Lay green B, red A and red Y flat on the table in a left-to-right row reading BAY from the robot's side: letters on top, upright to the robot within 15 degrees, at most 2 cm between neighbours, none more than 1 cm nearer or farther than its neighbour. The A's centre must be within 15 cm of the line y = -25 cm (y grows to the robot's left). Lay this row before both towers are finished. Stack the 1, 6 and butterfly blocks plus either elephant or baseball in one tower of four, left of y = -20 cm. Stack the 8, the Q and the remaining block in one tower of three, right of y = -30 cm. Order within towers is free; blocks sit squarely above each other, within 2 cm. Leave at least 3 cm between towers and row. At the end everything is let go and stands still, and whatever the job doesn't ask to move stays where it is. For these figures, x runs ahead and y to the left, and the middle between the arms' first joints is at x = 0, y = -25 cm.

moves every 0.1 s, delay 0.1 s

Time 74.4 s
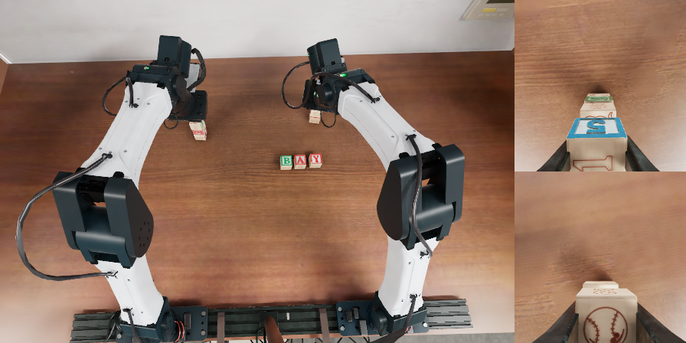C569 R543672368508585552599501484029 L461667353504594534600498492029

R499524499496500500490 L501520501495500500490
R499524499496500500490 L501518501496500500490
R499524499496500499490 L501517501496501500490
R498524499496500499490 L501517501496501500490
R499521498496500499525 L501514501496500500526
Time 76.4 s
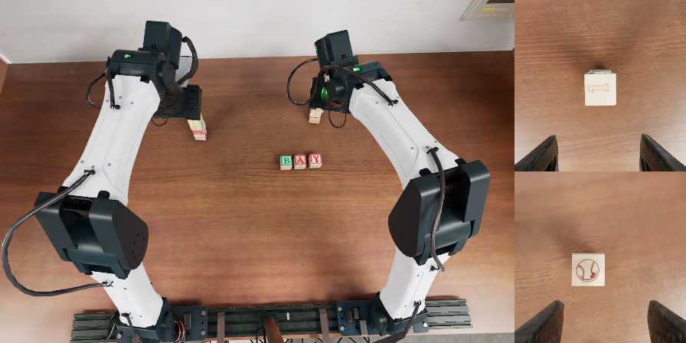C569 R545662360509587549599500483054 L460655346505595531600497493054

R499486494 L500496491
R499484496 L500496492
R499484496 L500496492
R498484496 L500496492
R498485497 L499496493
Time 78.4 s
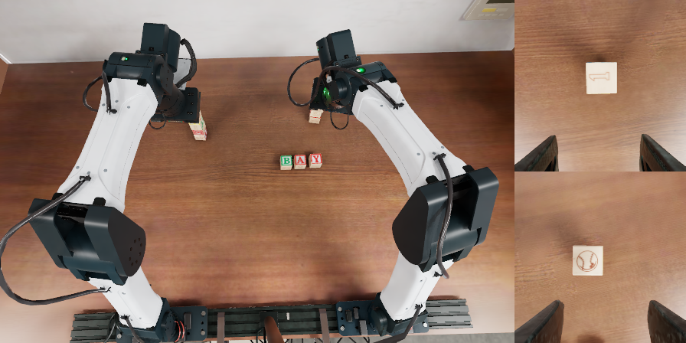C569 R545659358508586550599500484054 L459653343505595530600498493054

hold
hold
hold
hold
hold
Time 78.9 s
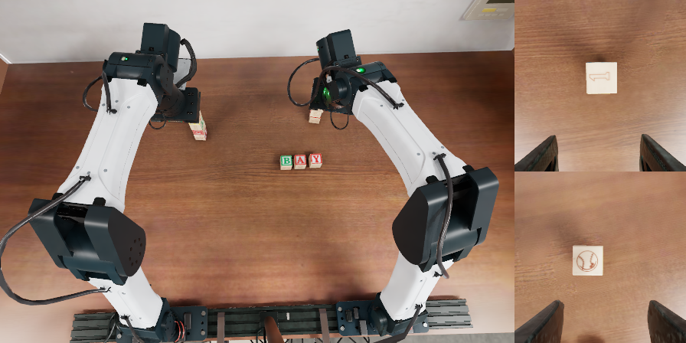C569 R545659358508586550599500484054 L459653343504595530600498493054

done
